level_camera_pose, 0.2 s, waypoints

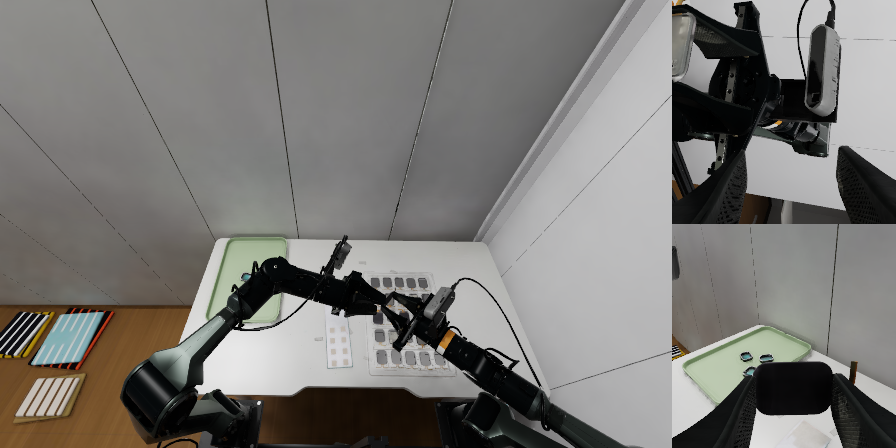R 142 631 290, -73 13 67, 68 2 74, 42. L 94 549 250, 96 23 -17, 23 -97 1, 47. Camera 977, 1 76 65, 100 -1 0
R536658322427513567568502574042 L524637312596523483523403501047

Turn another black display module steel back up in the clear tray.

R536650318423500564564507577031 L524637313596523483523403501046
